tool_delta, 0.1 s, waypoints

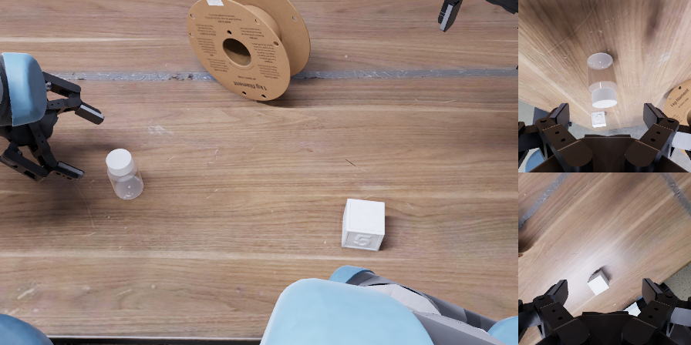R 244 412 451, -2 100 2, 76 2 -64, 85. L -243 620 466, 77 64 -6, 17 -11 98, 85. Camera 722, 0 83 56, 100 0 0

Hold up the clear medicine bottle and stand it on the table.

R500500500 L509493503494491480500
